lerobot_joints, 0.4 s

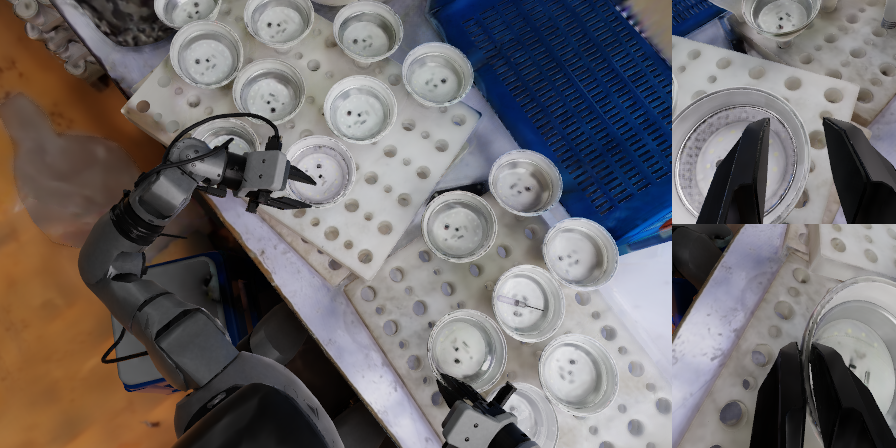R joints -42 -87 54 -15 41 -21 53, 214 -102 122, -2 80 -60, 90 27 33, 7. L joints 21 67 48 -25 -42 39 -66, 232 230 169, 58 -63 -52, -77 -63 -9, 30. Camera 132 43 849, 15 18 -97, 77 -64 0
{"right_j1.pos": -41.9, "right_j2.pos": -87.4, "right_j3.pos": 54.4, "right_j4.pos": -15.0, "right_j5.pos": 40.7, "right_j6.pos": -21.2, "right_j7.pos": 53.2, "right_grip.pos": 8, "left_j1.pos": 21.1, "left_j2.pos": 67.2, "left_j3.pos": 48.5, "left_j4.pos": -25.3, "left_j5.pos": -42.4, "left_j6.pos": 39.4, "left_j7.pos": -65.5, "left_grip.pos": 37}

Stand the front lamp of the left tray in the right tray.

{"right_j1.pos": -41.8, "right_j2.pos": -87.4, "right_j3.pos": 54.5, "right_j4.pos": -15.0, "right_j5.pos": 40.7, "right_j6.pos": -21.2, "right_j7.pos": 53.2, "right_grip.pos": 0, "left_j1.pos": 34.5, "left_j2.pos": 56.7, "left_j3.pos": 63.9, "left_j4.pos": -25.0, "left_j5.pos": -29.0, "left_j6.pos": 25.7, "left_j7.pos": -77.1, "left_grip.pos": 39}
